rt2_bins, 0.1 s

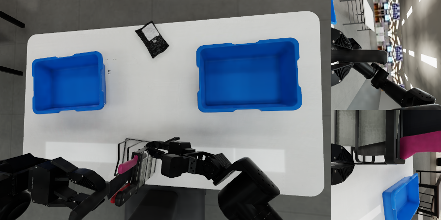R 347 -42 101, 8 87 -48, 100 -9 0, 2. L 293 -2 360, -12 -99 8, -99 12 -9, 27. Camera 450 -200 702, 4 18 -98, 1 -98 -18

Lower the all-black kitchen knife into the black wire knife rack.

0 128 128 128 128 128 128 255 129 129 119 126 129 128 255
